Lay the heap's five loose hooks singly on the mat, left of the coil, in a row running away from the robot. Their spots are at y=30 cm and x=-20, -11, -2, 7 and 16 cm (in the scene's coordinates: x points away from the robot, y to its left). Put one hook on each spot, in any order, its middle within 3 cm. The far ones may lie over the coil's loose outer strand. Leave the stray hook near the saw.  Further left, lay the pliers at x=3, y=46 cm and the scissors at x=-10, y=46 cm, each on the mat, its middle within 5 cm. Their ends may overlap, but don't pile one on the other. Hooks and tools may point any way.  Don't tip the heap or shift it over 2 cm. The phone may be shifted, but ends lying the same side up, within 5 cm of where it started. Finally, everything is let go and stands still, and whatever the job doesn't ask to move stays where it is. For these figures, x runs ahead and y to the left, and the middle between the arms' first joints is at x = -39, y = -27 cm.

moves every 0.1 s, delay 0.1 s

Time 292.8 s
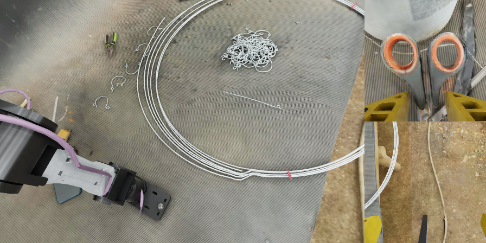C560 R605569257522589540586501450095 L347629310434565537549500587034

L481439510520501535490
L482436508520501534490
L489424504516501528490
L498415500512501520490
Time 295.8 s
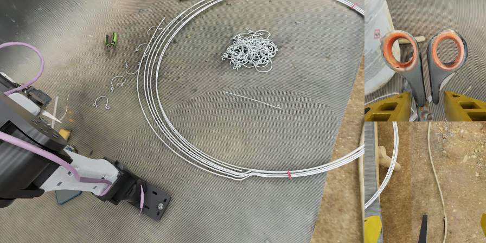C560 R605569257522589540586501450095 L353611339432555549559502581031

L509502538493499490490
L509502538492499490490
L510503538492499490490
L510504538492499490490
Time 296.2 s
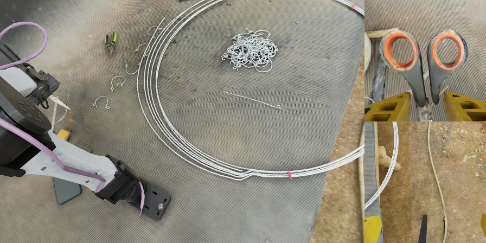C560 R605569257522589540586501450095 L356615353440567545562502578031

L512505538492499490490
L512505537492499489490
L513505538491499489490
L513506537491500489490
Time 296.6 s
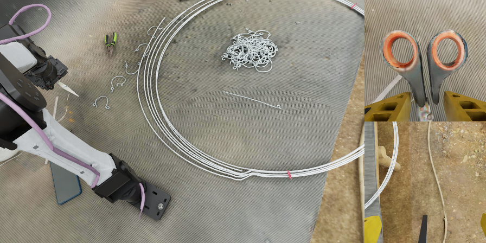C560 R605569257522589540586501450095 L360619366450577540564502576031

L514507536490500488490
L515509534490500488490
L516516532491500488490
L518522529491501489490
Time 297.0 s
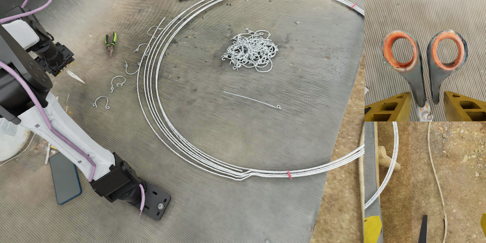C560 R605569257522589540586501450095 L362622380459585534566502575031

L518524524492501490490
L515527519495500493490
L512529515497499496490
L507525510
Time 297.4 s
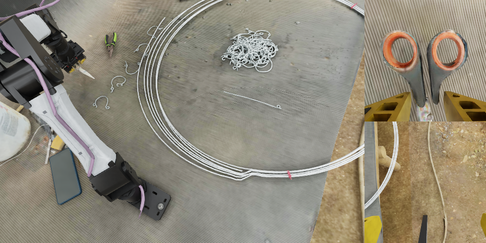C560 R605569257522589540586501450095 L367632388467590527568502574031

L503521510
L500516509503499500490
L500516507503499501490
L501512505
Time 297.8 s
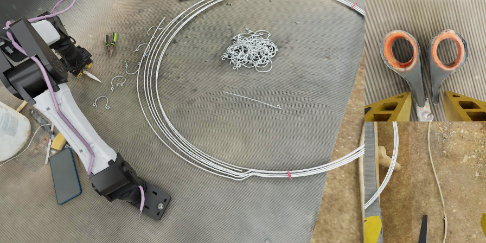C560 R605569257522589540586501450095 L368640389468591526567502574031

L502509504
L502508504502499500527
L502508504502500499527
L502508504502500499525
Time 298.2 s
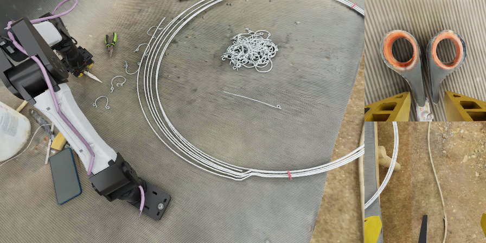C560 R605569257522589540586501450095 L368641390467591527567502574044

L503507501
L504507499
L504507499
L504507498
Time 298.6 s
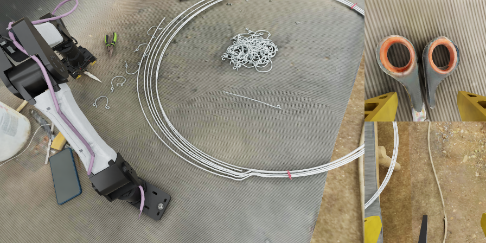C560 R605569257522589540586501450095 L367641391467590529567501574057

L504496498
L504486498
L504469498
L504453499
L503439500
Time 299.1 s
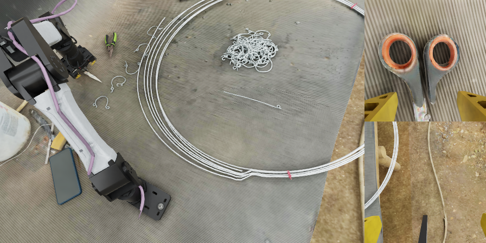C560 R605569257522589540586501450095 L368639391468591527568501574057

L504432499
L506447495
L507462493
L508479491
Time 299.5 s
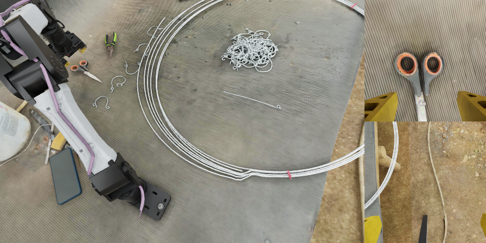C560 R605569257522589540586501450095 L367625393468590529568501574057

L507485493
L505484496
L504483498
L504483499
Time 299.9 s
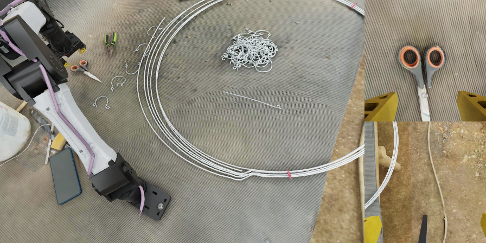C560 R605569257522589540586501450095 L367625391469591526568502574057

L504483499
L504483499
L503483499
L504483499
L504483499
L504483499
L503483499
L503483499
L503483500
L503483501
L502482501
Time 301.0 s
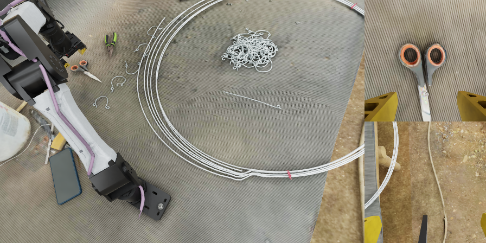C560 R605569257522589540586501450095 L368625391469592525568502574057

L502482501
L502482501
L502482501503499501500
L501482501503499501500
L501482501503499501500
L501482501503499501500
L502482501
L501482501
L501482501
L501482501
L502482501
L501482501
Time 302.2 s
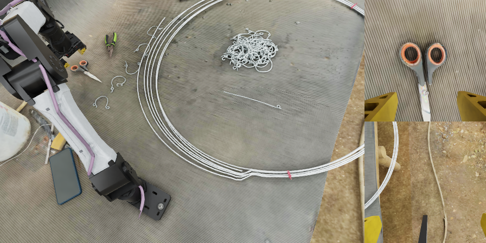C560 R605569257522589540586501450095 L368625390469592525567502574057

done
